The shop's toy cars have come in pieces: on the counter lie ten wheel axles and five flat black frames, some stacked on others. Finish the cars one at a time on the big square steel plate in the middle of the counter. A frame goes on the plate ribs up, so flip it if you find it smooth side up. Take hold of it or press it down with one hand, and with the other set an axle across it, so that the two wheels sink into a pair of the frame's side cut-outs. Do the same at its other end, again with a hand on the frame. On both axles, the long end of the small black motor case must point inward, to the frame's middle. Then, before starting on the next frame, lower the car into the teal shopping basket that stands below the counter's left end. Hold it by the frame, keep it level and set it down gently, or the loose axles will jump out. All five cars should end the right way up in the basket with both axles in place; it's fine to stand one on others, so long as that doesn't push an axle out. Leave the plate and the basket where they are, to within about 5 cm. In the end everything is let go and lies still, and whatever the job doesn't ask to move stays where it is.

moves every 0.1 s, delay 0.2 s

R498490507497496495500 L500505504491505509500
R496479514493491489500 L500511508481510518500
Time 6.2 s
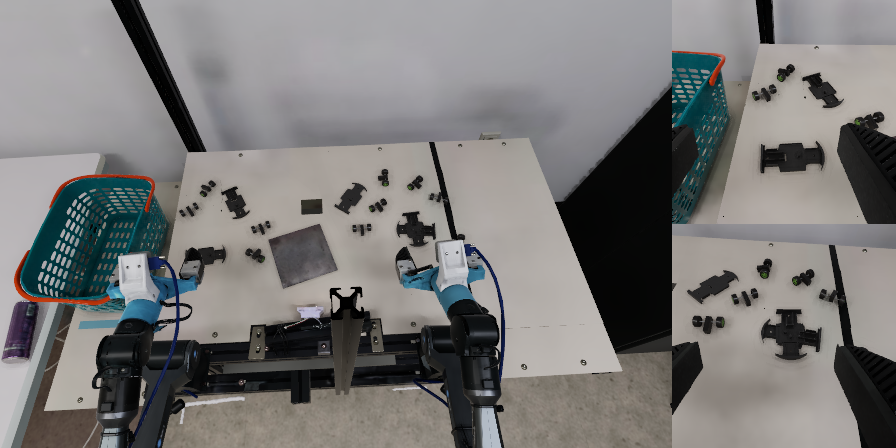C560 R549688346488550586599500513095 L407682339491542590599499510095

R494468527490485483500 L501518514469521528479
R492463537489480479500 L502521518463529533479
R492468547488477477500 L504527522460539532488
R491474554487475478500 L506531523459544527500
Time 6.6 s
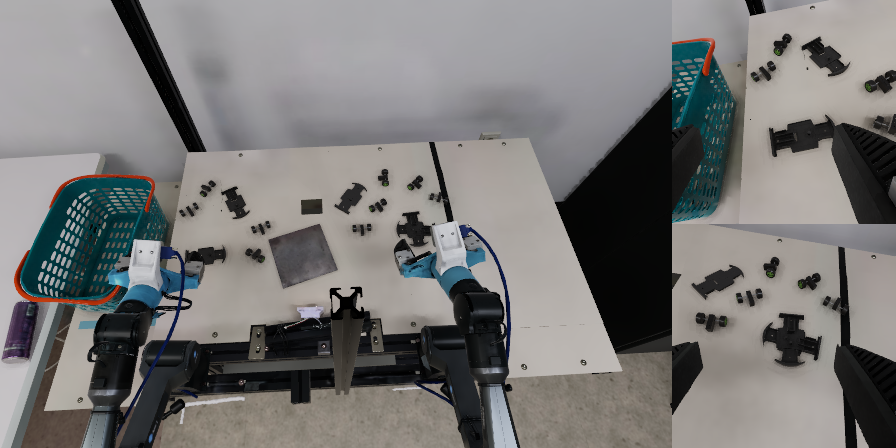C560 R548682351486558580597491524095 L407687342492561579598520495082

R489484560487474480500 L508536524461550519500
R488493564488473481500 L508539523463552513500
R488504566489473483468 L510544523467556504500
R487511566489472484468 L511548521469557498500
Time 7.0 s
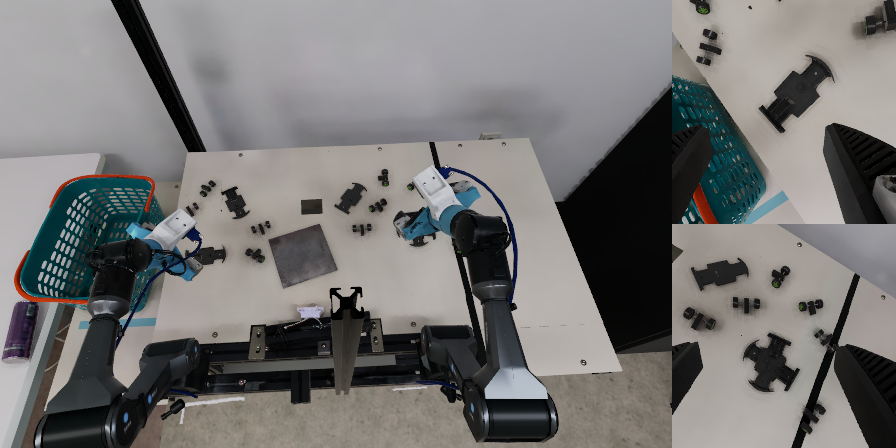C560 R545674369483572567582473550095 L409698350501590544573529438075

R487522563489473486480 L509550515477544494500
R486526561490473488500 L508549508486530494500
R486535557491473490500 L505532502493515495500
R486540554492473491500 L503516502497506497500
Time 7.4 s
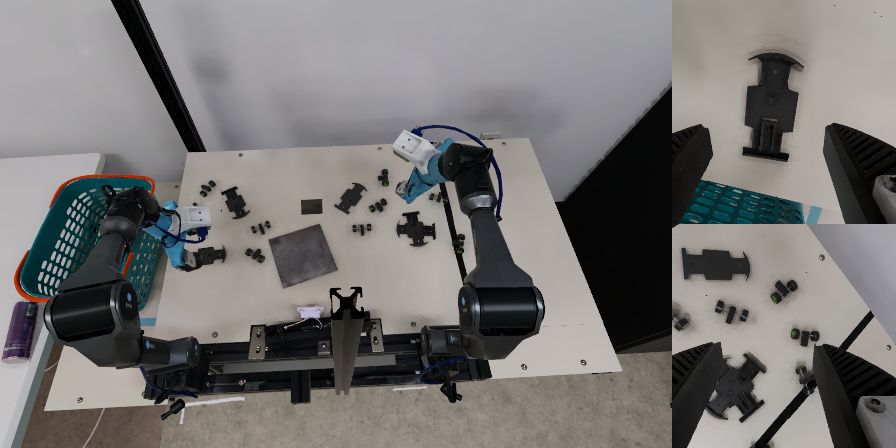C560 R541680391480584550558469575064 L412715356517598507527503404075

R486546548492474493500 L502506502
R486550545493474494500 L502503501
R486554539493475495500 L502502500
R486557535493475496500 L502502500
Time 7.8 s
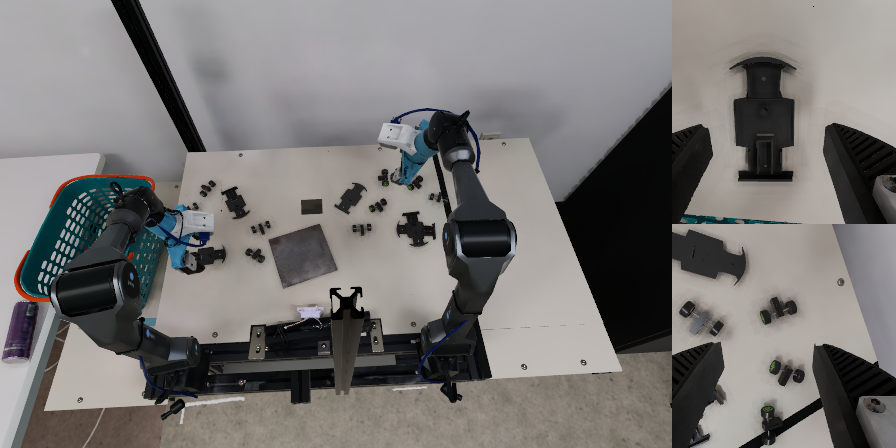C560 R537695409476591535531473591064 L413720356520598502518499402075

R488553525494480497500 L502502500
R490549516494485498500 L502502500
R493529507496491500500 L502502500
R495512502498495501500 L501502500
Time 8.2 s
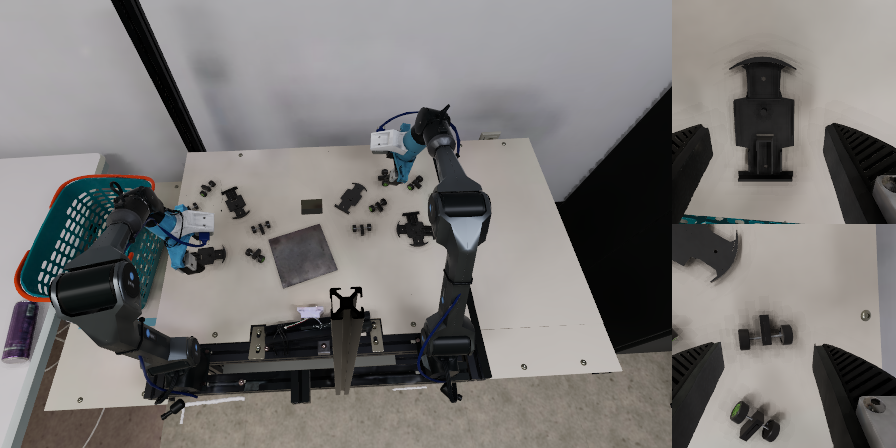C560 R534715420474594522507479598064 L413720356520598502518498402075

R496499500
R496495500
R496496500
R496496499
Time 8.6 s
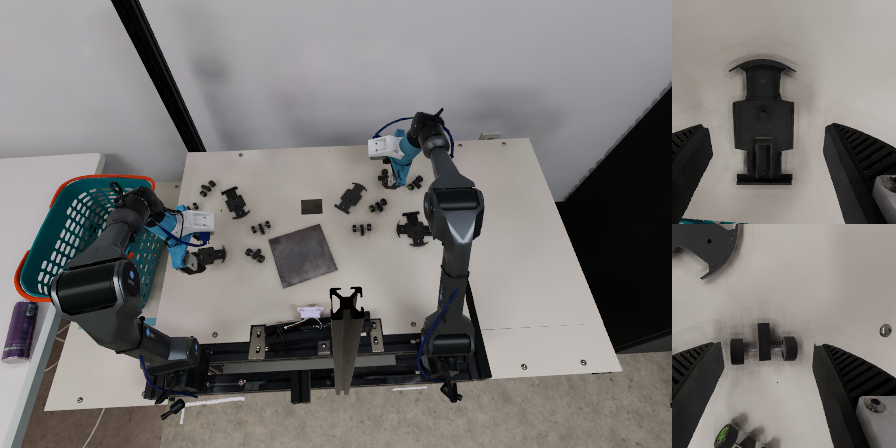C560 R533721421474595518502481598064 L413721356521598502518498402075

R496496499
R497497499
R497497499
R497497499
R496497499
R496497499
R497497499
R498497499
R498498500
R498498500
R498498500
R498498499
R497498499
R498499499
R498499500
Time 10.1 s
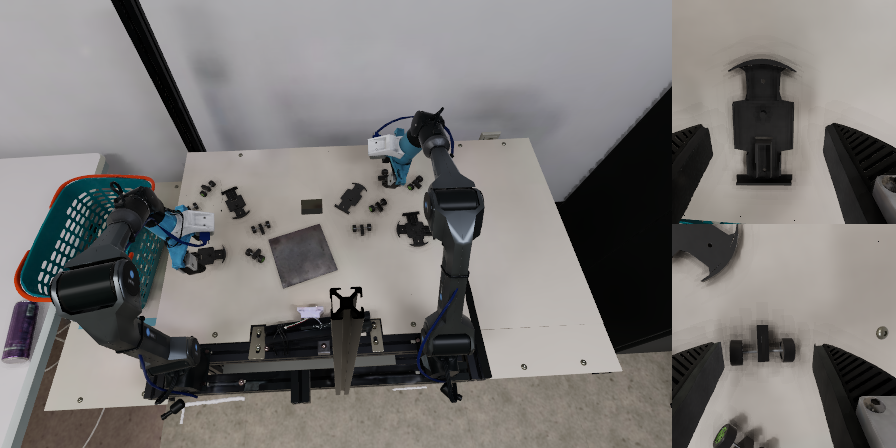C560 R533720421473594518501481598064 L413721356521598501518498402075

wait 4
L500502501
L500505503
L500506503
L499507505
L499507506
L499507505
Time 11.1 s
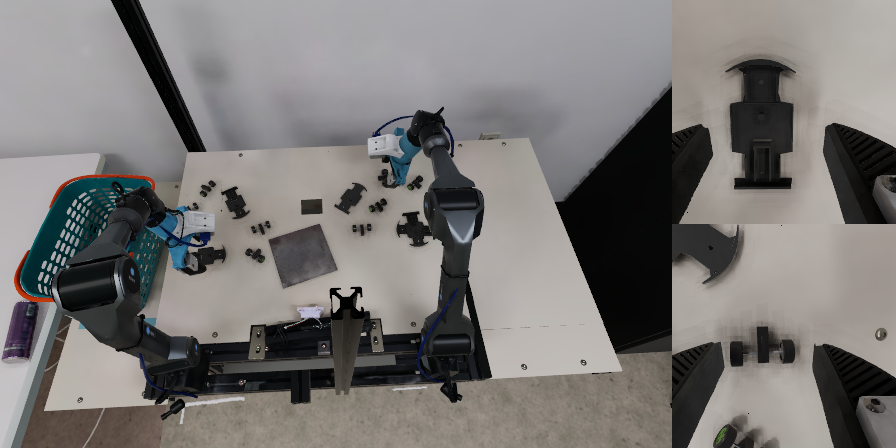C560 R533720421472594518501481598064 L413722356521598500518496402075

L499507504
L499508502
L499508501
L500508500
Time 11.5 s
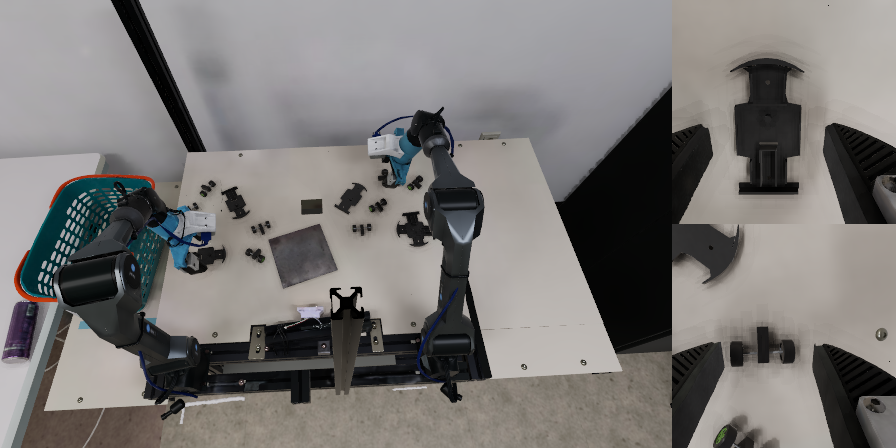C560 R533720421472594518501481598064 L413724358521598501518497402075

L500508498
L500509498
L500509497
L500509498
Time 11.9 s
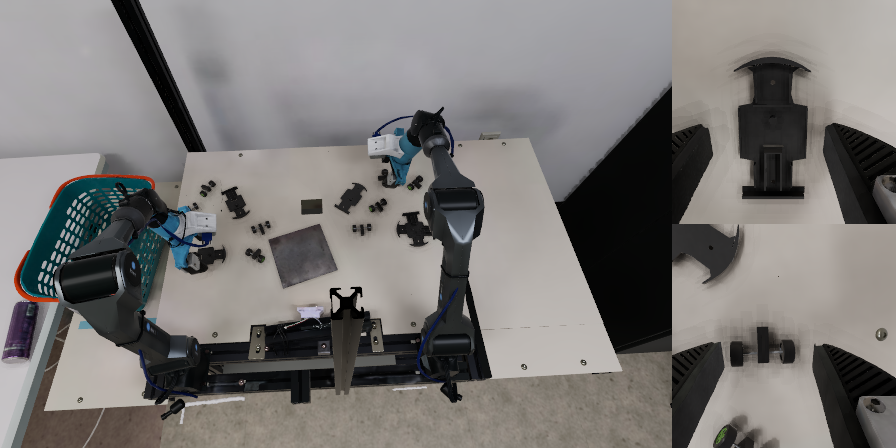C560 R533720421472594518501481598064 L413725358521598502518498402075

L500509498
L500509498
L500509497
L500507497
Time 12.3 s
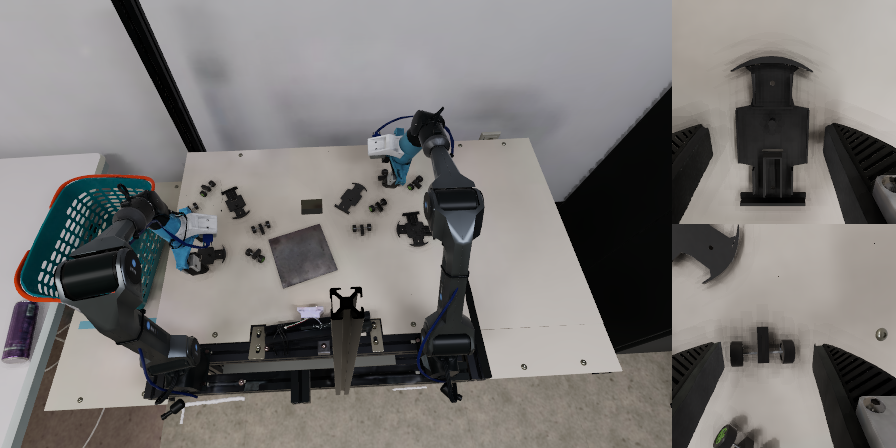C560 R533720421472594518501481598064 L413727358521598502518498402075

L500500500
L500500500
hold
hold
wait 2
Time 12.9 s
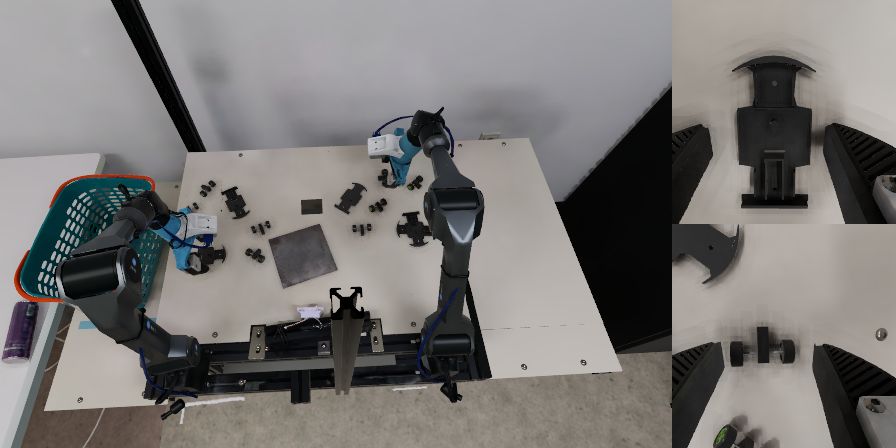C560 R533720421472594518501481598064 L413728359521598502518498402075

R501507499498500499500 L500501500501500500461
R501515499496501499500 L500501500501500500461
R502517499496501499500 L499501500501500500474
R502516499496501499500 L500501500501500500488
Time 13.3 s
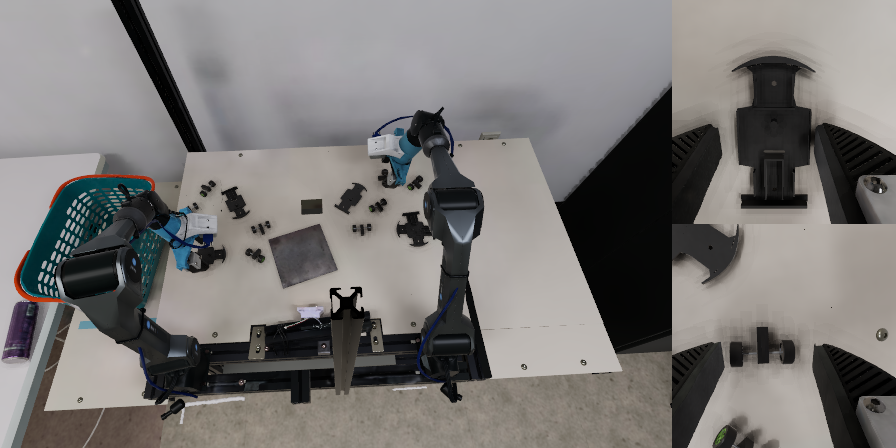C560 R533720421472594518501482598064 L413728359521598501518497402056

R502510499 L500501500501500500488
R502504500 L500501500501500500488
R502501500 L500483500
R502500500 L500466500
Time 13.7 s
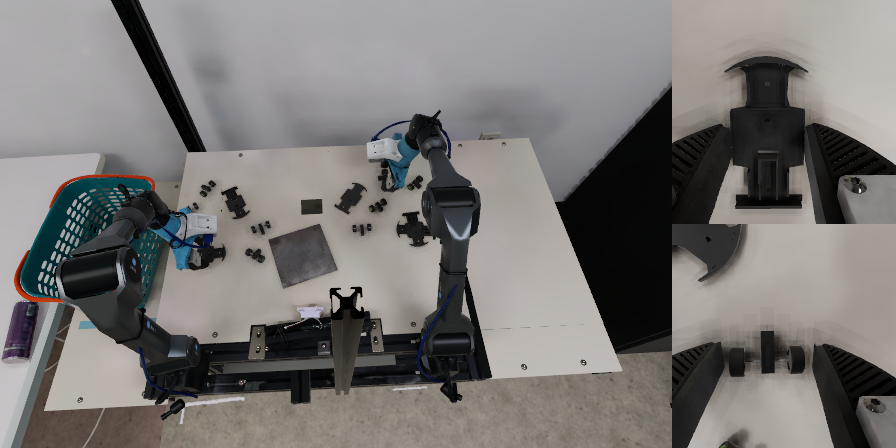C560 R532725421472595514501486599064 L413728359521598502518498402049

R503501499 L509462499500490500490
R503501499 L518466498500480500490
R502501499499500499477 L529481496499468500490
R502501499499500499477 L537490496499462499490
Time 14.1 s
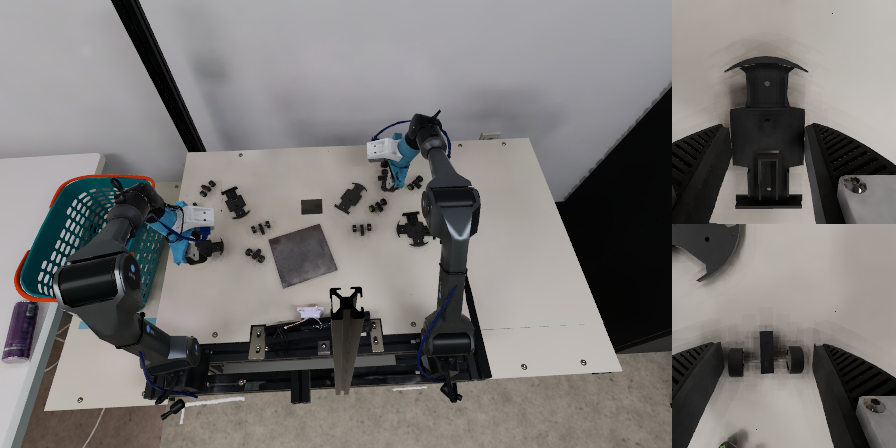C560 R532725421472595514501486599064 L414720360522598503524498403049

R502501499499501499486 L540497495499458499490
R502501499500501499490 L539500497501456499490
R502483499504501500490 L539500499501455500490
R502464500508501500490 L538499500502455500490
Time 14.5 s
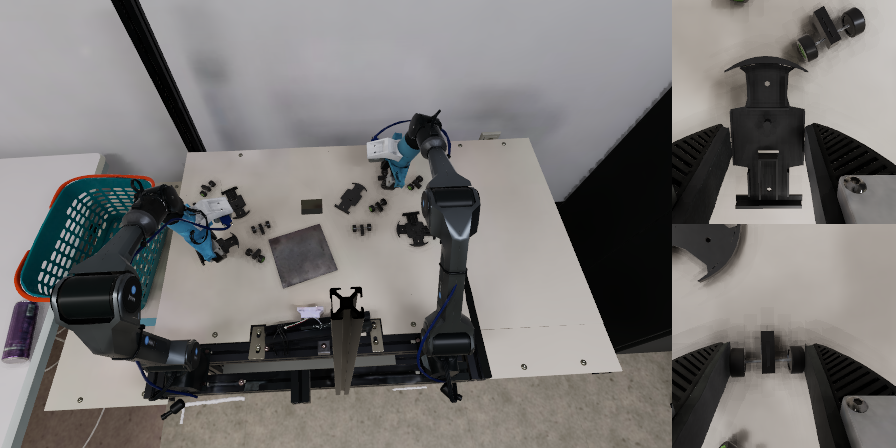C560 R532725421472595514501486599051 L426717359520598508560494420049

R497464477506509501490 L538499500502455499490
R492470457502518502490 L538499500502455499490
R487484439498525502490 L538499500502455499490
R485493432495528503490 L539499501502455499490
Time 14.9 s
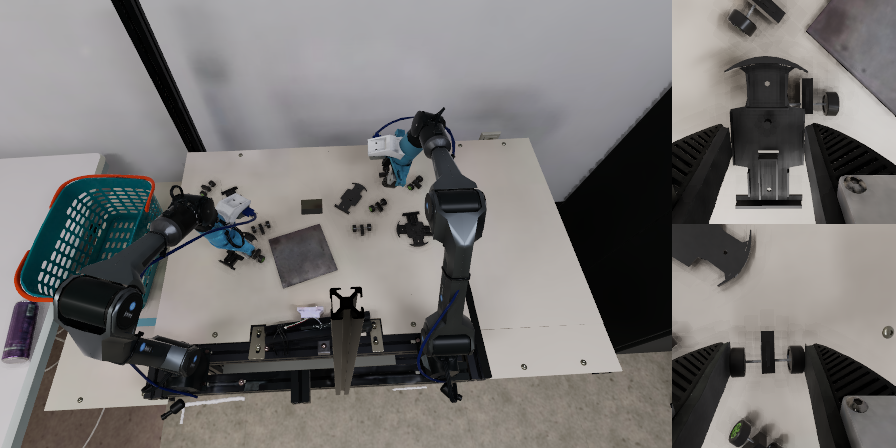C560 R532717416472594518506483598051 L438718358512598514591495458049

R486496431496530503490 L539499503503456499490
R487496431497530503490 L539499502502456499490
R487496431498530504490 L538500500501456499490
R487496431499530504490 L538500500501456499490
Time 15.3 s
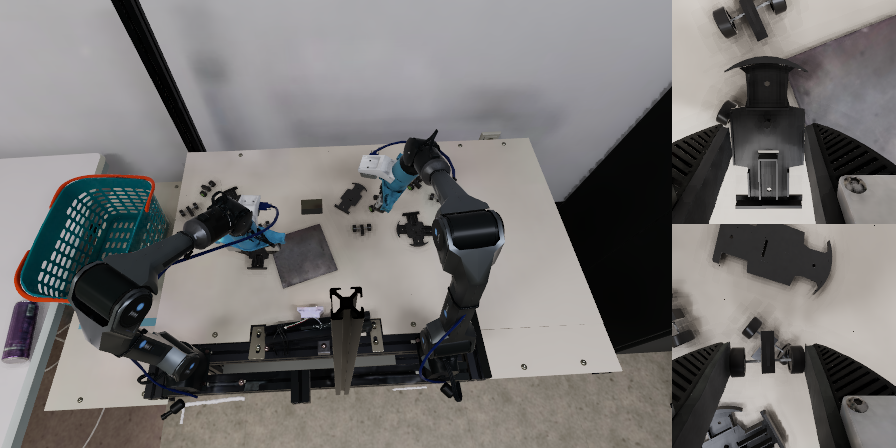C560 R527714393476595518535491593051 L450718358503598519600495507049

R487496431500529505490 L538499499501456499490
R487496431500529506490 L538499498501456500490
R485497433501526508490 L533503498500461500490
R483498435501524510490 L527506498500467501490
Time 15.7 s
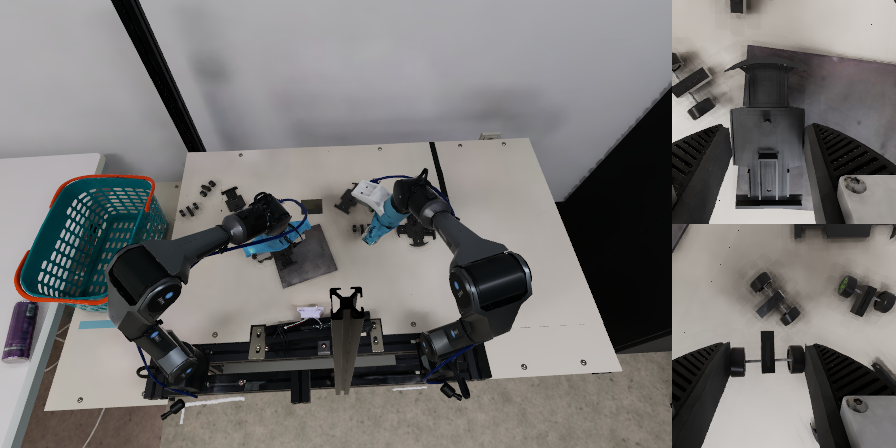C560 R522712368479595522562496578051 L464719359495598519585495553049

R466499453507509516490 L515511499500479502490
R449500469513496522490 L506515499499489503490
R442499485520488524490 L501514499499496502490
R442496491522487526490 L499511500
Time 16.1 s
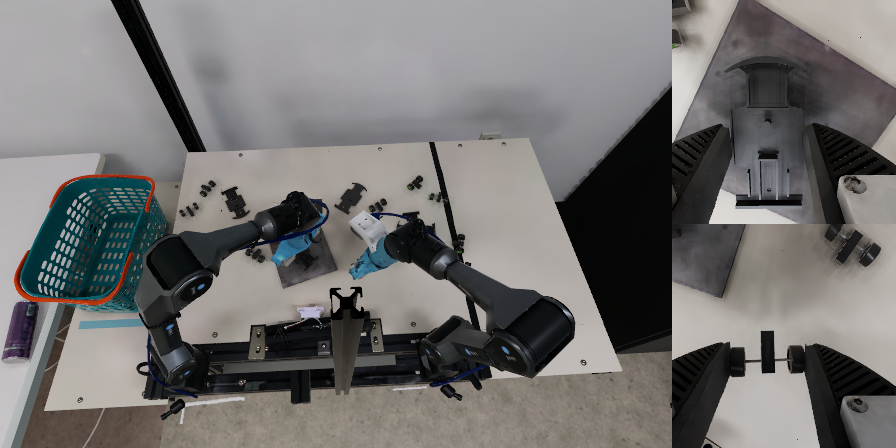C560 R514712346473592527576503565051 L472722358488598515562496578049

R449495499521492526490 L500505501
R454494505519495527490 L501502501
R460494514522498523490
R463495519525500518490
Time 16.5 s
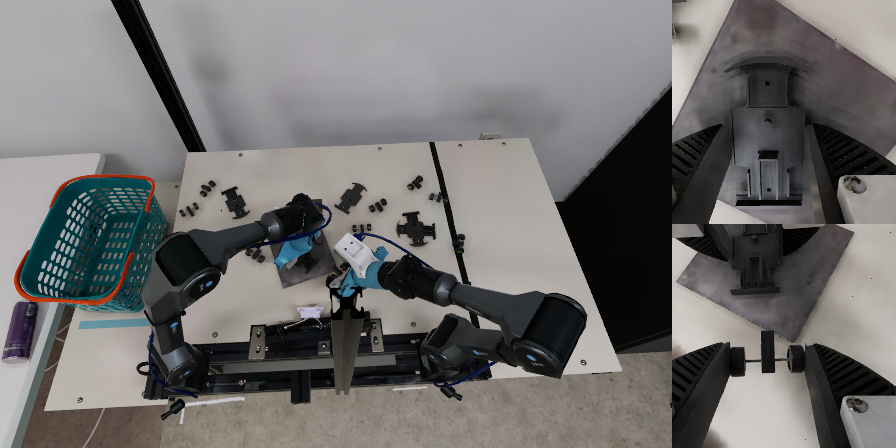C560 R497713342446575538565507576051 L472725358486598513560498580049

R467500527523501509490
R470503533519502502490
R477508526512501500490
R483509518508500500490
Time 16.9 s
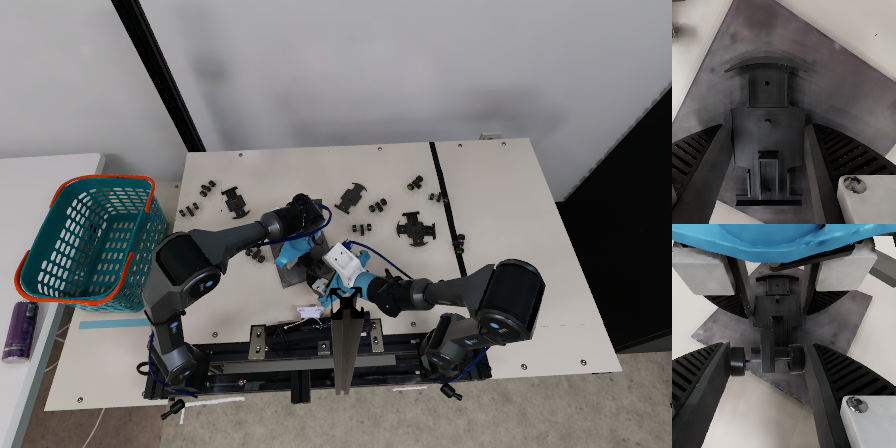C560 R485715346435556551563502578051 L472725358486598513560498580049

R490504510505500502490
R494499505504500502490
R495494503504499503490
R496493502503499502490
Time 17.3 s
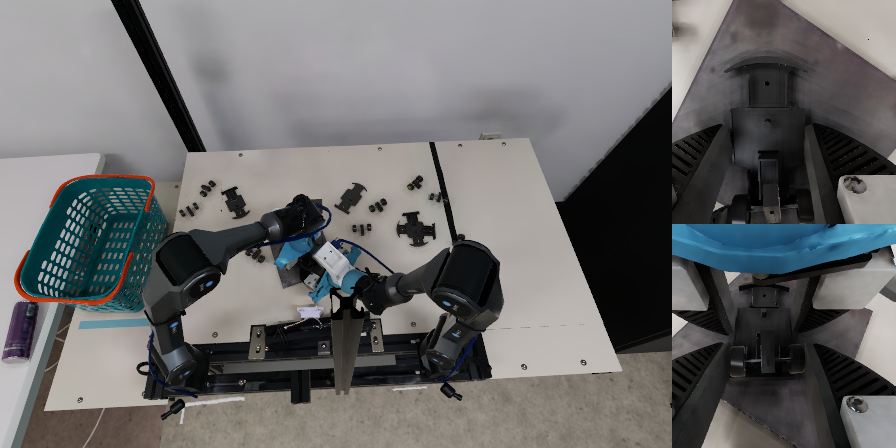C560 R481720351437555555564496577051 L472726358486598513560498580049

R497494502503499502490
R497494501502499502490
R497494502502499502490
R497494502502499502490
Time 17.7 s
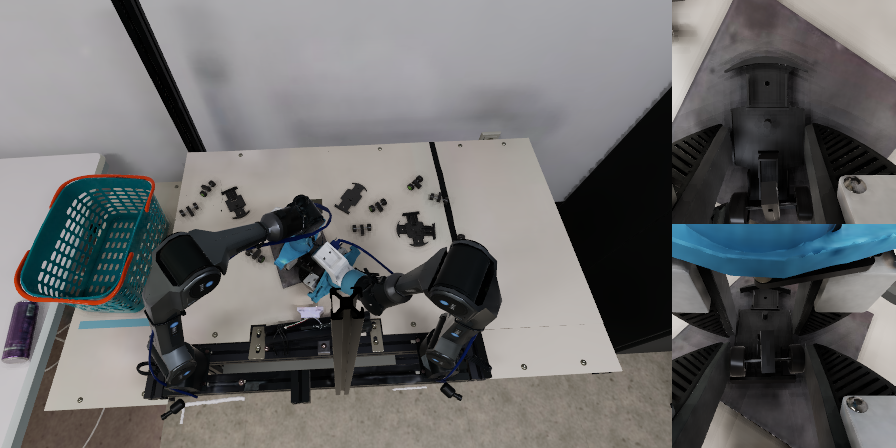C560 R481719351436554555564496577051 L472726358486598514560498580049

R497494501502499502490
R497494501502500502490
R497494501502500502490
R497494502502500502490
R498495503502500502490
R498495503502500502490
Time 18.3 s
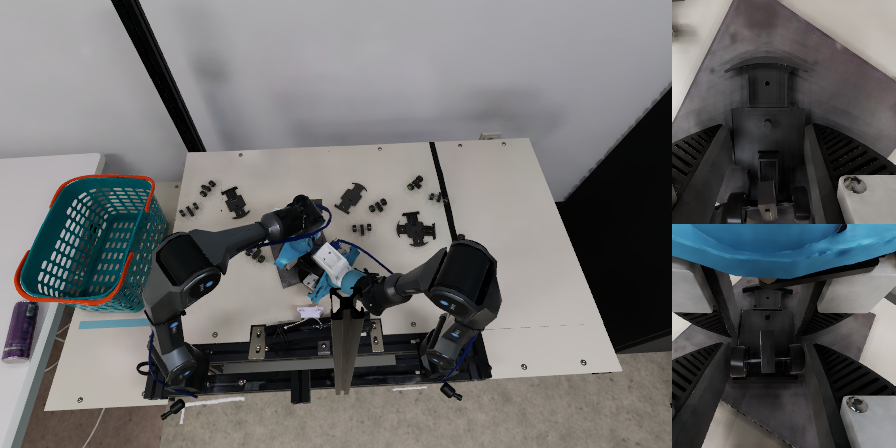C560 R480719351436554555563496577051 L472726358486598514560498580049

R498495503
R498495502
R498495502502500502490
R498495502
R498495502502500502490
R498495502502500502490
R498495502502500502490
R498495503502500502490
R498495503502500502490
R498495502
R498496501
R498496501
R498496502 L500502500
R498496502 L500504500
R498496501 L500506500
R498496501 L500507500
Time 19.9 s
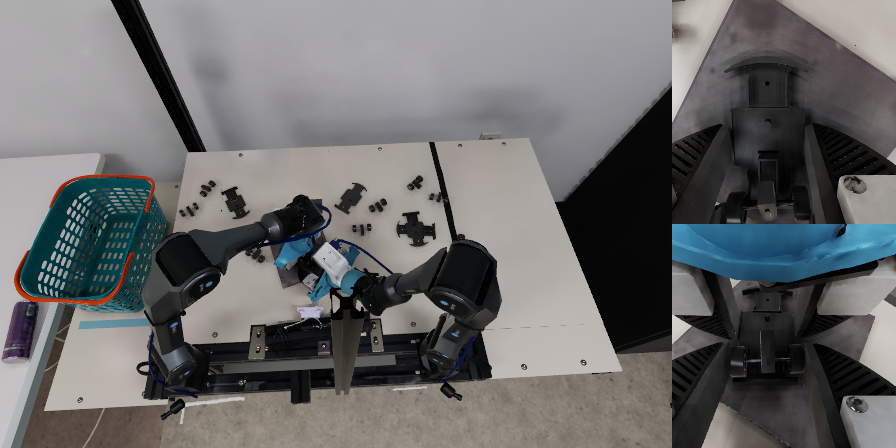C560 R480719351436553555563496577051 L472726358486598514560497580049

R498496501 L500507500
R498496502 L500500500
R498496502 L500500500500500500490
R498496501
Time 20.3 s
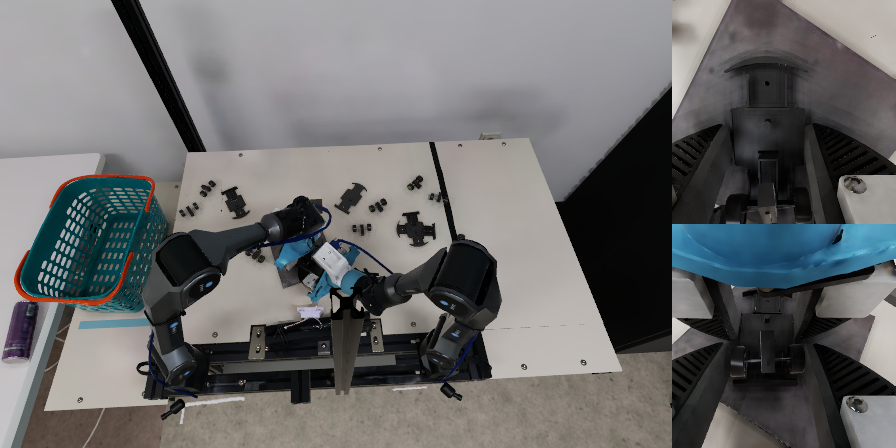C560 R480719351436553555563496577051 L472726358486598514561497580049

R498496501
R498496501 L501503500
R498496502 L501505500
R498496502 L500506500
R498496501 L500508500
R498496501 L500510500
R498496501 L500500500
R499496502
R499496502
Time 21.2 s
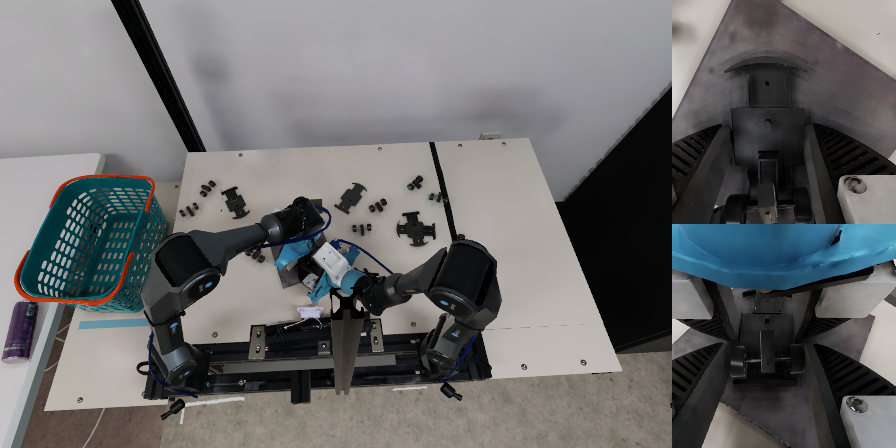C560 R480719351436553555563496577051 L472726358486598515560496580049

R498496502
R498500501504503501490
R498504501506507501490
R499504502506506501490
R502504504505505501490
R502503504504502501490
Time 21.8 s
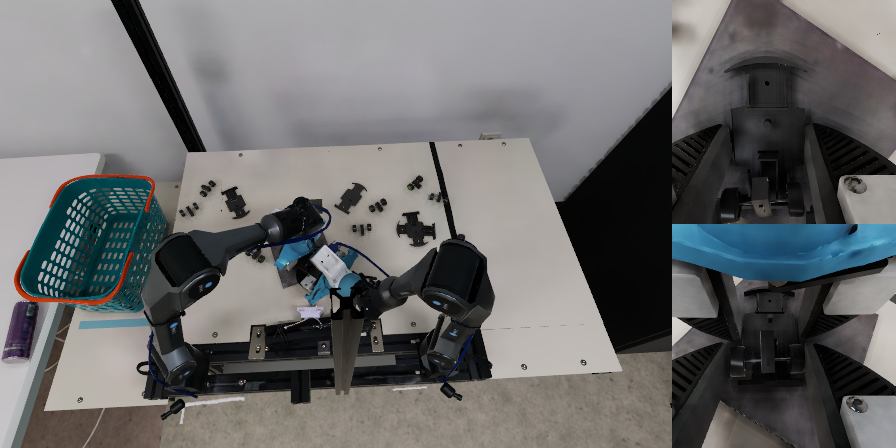C560 R479720351437552558566495575051 L472726358486598515560496580049

R502503503
R502502501
R502501500
R502501499
